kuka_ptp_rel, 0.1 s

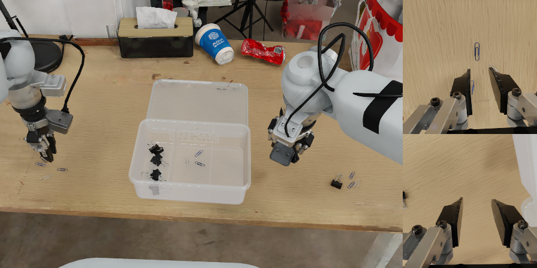R joints 47 55 -85 81 -3 18 -67, 621 -189 112, 29 -3 -96, 42 90 11, 34. L joints -49 -63 120 -49 -52 -1 69, 627 355 58, 0 0 -100, -100 3 0, 20. Camera 8 -15 865, 66 1 -75, 4 -100 1

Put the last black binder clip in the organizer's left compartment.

R: PTP_REL {A1 -0.13, A2 -0.71, A3 -0.57, A4 -0.59, A5 -0.75, A6 1.74, A7 0.20}
R: GRIP(35.4)
L: PTP_REL {A1 -0.02, A2 -0.03, A3 0.09, A4 0.00, A5 -0.08, A6 -0.03, A7 -0.02}
L: GRIP(19.4)
